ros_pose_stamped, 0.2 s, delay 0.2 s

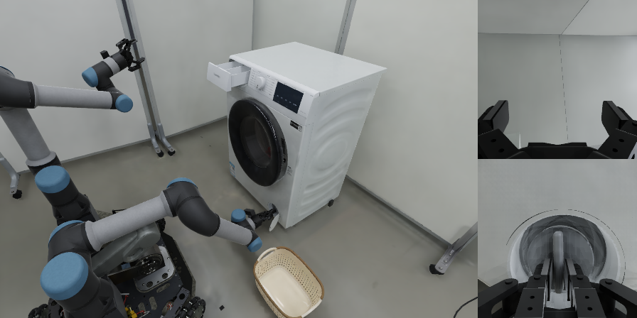R 922 -173 88, 100 1 -1, 1 -76 65, 13. L 551 528 893, 92 33 21, -20 -7 98, 84. Camera 233 -835 1245, 44 64 -63, 83 -56 0
right_pose: {position: {x: 0.9221, y: -0.1732, z: 0.0876}, orientation: {x: 0.666, y: 0.246, z: 0.662, w: 0.240}}
right_gripper: {position: 0.0131}
left_pose: {position: {x: 0.5511, y: 0.5278, z: 0.8935}, orientation: {x: 0.362, y: 0.513, z: 0.637, w: 0.447}}
left_gripper: {position: 0.0839}

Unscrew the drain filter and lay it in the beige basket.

right_pose: {position: {x: 0.9249, y: -0.1733, z: 0.0944}, orientation: {x: 0.665, y: 0.241, z: 0.664, w: 0.242}}
right_gripper: {position: 0.0127}
left_pose: {position: {x: 0.5510, y: 0.5278, z: 0.8935}, orientation: {x: 0.362, y: 0.514, z: 0.637, w: 0.447}}
left_gripper: {position: 0.0840}
